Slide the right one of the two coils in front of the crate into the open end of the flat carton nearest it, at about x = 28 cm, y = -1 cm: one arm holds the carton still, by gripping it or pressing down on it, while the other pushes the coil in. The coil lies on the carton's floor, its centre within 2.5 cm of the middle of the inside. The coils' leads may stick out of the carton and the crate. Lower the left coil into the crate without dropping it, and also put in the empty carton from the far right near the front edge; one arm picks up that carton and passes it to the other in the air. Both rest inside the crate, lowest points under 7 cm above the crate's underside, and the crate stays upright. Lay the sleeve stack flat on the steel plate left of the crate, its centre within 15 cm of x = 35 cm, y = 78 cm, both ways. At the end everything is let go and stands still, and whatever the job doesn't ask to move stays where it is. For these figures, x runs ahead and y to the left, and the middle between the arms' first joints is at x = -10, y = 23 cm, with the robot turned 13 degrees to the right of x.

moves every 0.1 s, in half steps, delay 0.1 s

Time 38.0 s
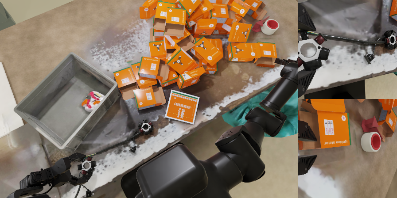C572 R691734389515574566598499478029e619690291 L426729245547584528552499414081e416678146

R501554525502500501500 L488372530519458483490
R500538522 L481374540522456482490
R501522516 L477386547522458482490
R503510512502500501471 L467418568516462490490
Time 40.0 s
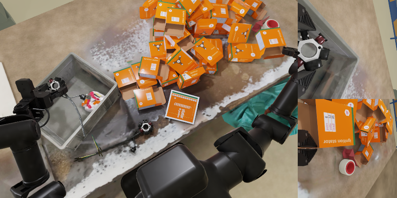C572 R670699385497567575600497507002e624691282 L385708338498569573600499503081e407685218

R360466490514464489499 L500632504474488499490
R351474492514464489499 L500630500474488499490
R347472495517462488499 L502620501476488499490
R347472495517462488499 L504588502483494498490
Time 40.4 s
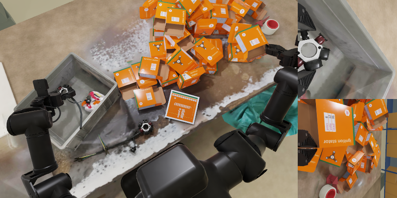C572 R641691383482559579594487531002e620699275 L385733339493581558599500512081e411686225

R345472494516464490499 L502564501489500499490
R345470494516464490499 L496536503494500499490
R346470492516464490499 L501526503
R350472489516464490499 L500512504497500501524
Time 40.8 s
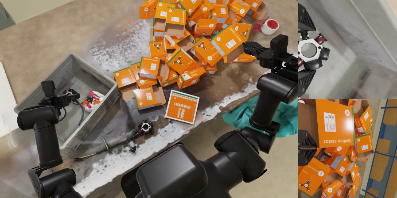C572 R610685382466552578582476552002e614705273 L385746338494585552599499513081e414686230

R353474487516464490499 L501510503497500501524
R358476480514462489499e487508498 L502506501499500502520
R361478475516462490499e491506500 L502510496497500501509
R370480470527462482499 L502486496502500501500
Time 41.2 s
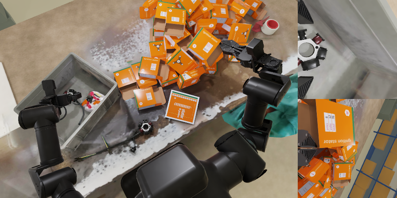C572 R577679378447547571561462570002e610709271 L385746339493585552599500513105e414686230

R370486466537460474499 L500462496506500501500
R373492459540458473499 L501426494511506501500
R378494454539456474500 L506408487515514501500
R384496450539456474500 L511388487519522502500
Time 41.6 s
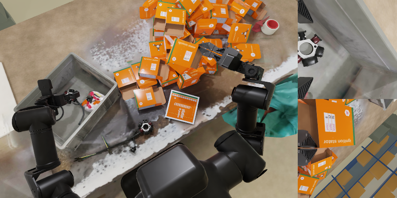C572 R550675370435538565529432568001e608711266 L386731339496581559600499508105e410684225

R388498448540456477500 L515384483520526501500
R388500446540456477500 L515382483520528501500
R388500448540454477499 L513382482521528503500
R388498448542452478499 L511406486516522503500
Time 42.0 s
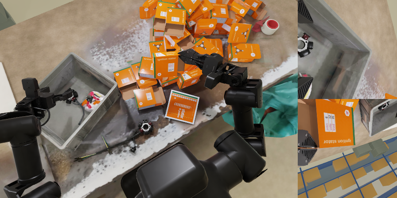C572 R527674359421532552496412548001e610710266 L389706335510571570599499488105e403678216

R388498448543452481499 L510430489513518502500
R388496448542452483499 L505468494504510500500
R388494448544452483500 L497496496
R409494458537458489500 L501510498
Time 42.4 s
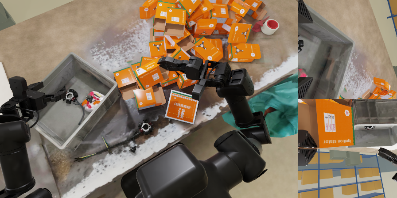C572 R506673349411530535475405518001e612705275 L391696334515566573598500480105e400674212

R430496466529464494499 L498512499
R465496485515482496499 L498510499
R488498497505496498500 L498510499
R499496502 L500508500
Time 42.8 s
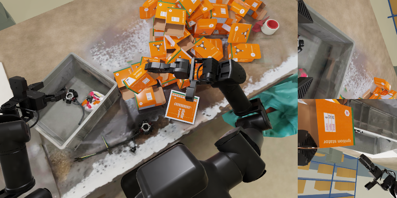C572 R495673343407529522469405496001e612700287 L391696334515566573598500480105e400674212

L500508500
L500510500
L500510500
L500510500
L500510500
L500510500
L499508497
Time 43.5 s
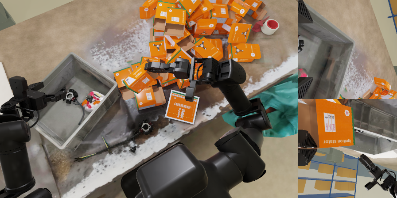C572 R495673343407529522469405495001e612700287 L391696334515567573598500480105e400674212

L499506497
L498504499
hold
hold
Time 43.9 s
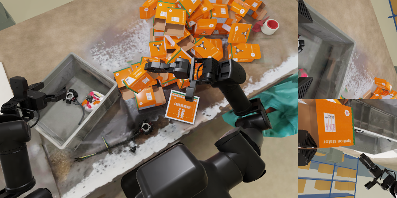C572 R495673343407529522469405495001e612700287 L390697334515567573598500480105e401674212

hold
hold
L538492496502510496480
L573482491503520493480
L608474488504530491484
